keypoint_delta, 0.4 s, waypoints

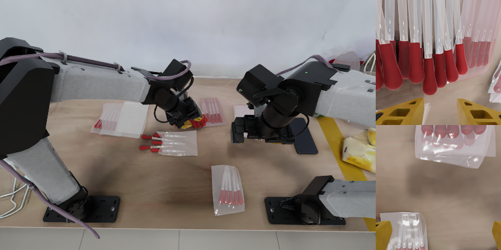R 186 455 250, 0 99 14, 100 0 -3, 93. L 11 508 354, 50 86 14, 83 -52 21, 29. Camera 562, -1 83 55, 100 2 0

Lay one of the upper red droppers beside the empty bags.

R514493506496499504505498508 L500500500504498501496502499
